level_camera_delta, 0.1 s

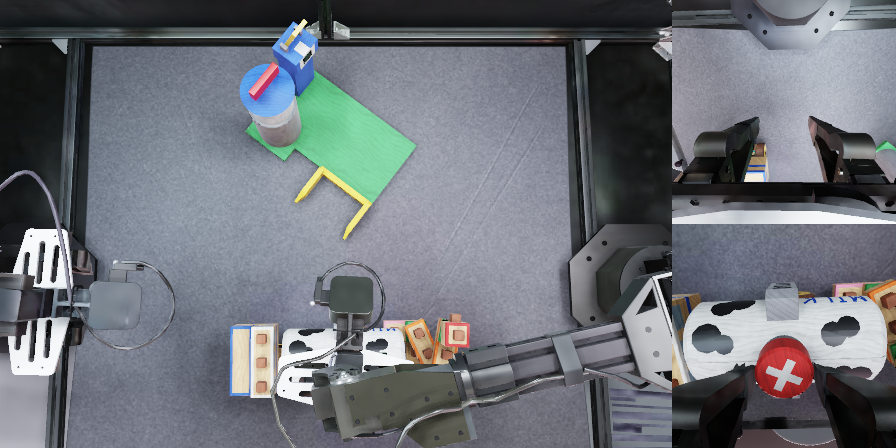R 10 688 -106, -1 100 0, 100 1 -4, 41. L -315 649 -13, 1 100 -1, 2 1 100, 53. Camera 844, 0 99 12, 100 0 0

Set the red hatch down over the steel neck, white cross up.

R498501495500499500513 L500500500500500500501
